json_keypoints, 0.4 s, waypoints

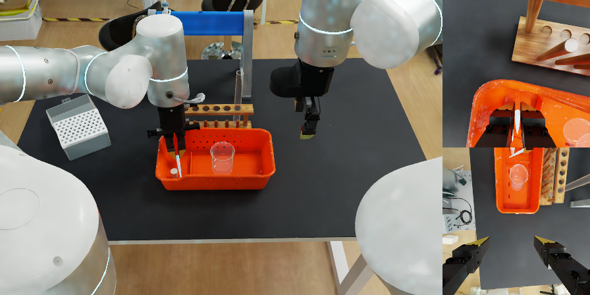R 651 -173 217, 0 -1 -100, 100 -1 0, 83. L 709 133 34, -14 -2 -99, 18 -98 -1, 7. Camera 53 32 854, 64 -2 -77, -3 -100 0
{"right": {"points": [650.6, -171.8, 336.5, 599.0, -172.1, 216.5, 702.1, -173.2, 216.6]}, "left": {"points": [726.1, 135.5, 153.1, 712.0, 119.8, 34.2, 707.0, 146.8, 34.4]}}

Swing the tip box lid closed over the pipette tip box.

{"right": {"points": [651.1, -172.1, 336.4, 598.4, -172.0, 216.6, 702.6, -173.6, 216.1]}, "left": {"points": [727.1, 134.3, 156.4, 714.1, 112.9, 37.4, 707.2, 151.2, 37.6]}}
